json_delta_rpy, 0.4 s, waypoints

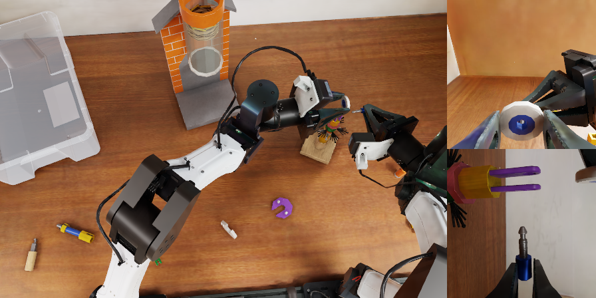R 363 -312 186, 90 35 -26, 27 2 96, 10. L 362 -236 233, 11 -99 1, -99 -11 0, 31. Camera 23 29 893, 37 -3 -93, -8 -100 0

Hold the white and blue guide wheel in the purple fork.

{"right": {"position": {"x": 1.6, "y": -1.0, "z": 4.7}, "rotation": {"roll": -0.2, "pitch": -0.7, "yaw": 0.0}, "grip": 0.00}, "left": {"position": {"x": 1.1, "y": -1.1, "z": 4.5}, "rotation": {"roll": 0.0, "pitch": -0.2, "yaw": -0.1}, "grip": 0.28}}
